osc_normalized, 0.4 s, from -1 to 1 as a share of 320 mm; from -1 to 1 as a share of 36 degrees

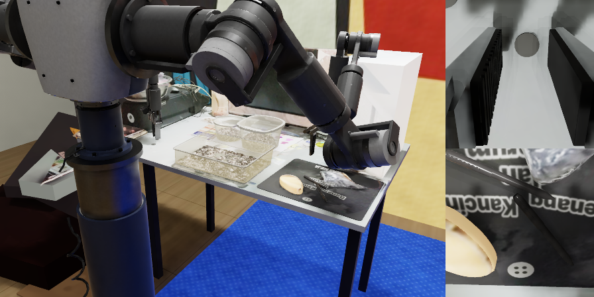R 455 -421 94, -4 2 -100, -3 -100 -2, 74. L 472 274 24, 0 0 -100, 51 86 0, 24. Camera -541 -698 539, 78 50 -39, 54 -84 0

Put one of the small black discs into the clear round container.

[0.000, 0.000, 0.000, 0.000, 0.000, 0.000, -0.98, 0.003, 0.002, -0.012, 0.000, 0.000, 0.000, 0.30]
